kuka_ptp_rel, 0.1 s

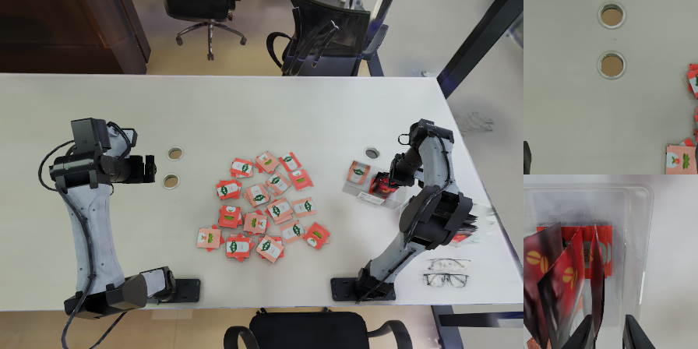R joints -20 109 96 -81 0 91, 321 -424 129, -6 3 -100, -93 36 7, 19. L joints 13 76 98 -84 5 10, 273 356 304, 48 1 -88, 2 -100 0, 98. Camera -88 38 969, 46 -3 -89, -1 -100 2

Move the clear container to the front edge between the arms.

R: PTP_REL {A1 2.11, A2 -3.06, A3 -3.87, A4 1.96, A5 0.28, A6 2.00}
R: GRIP(24.3)
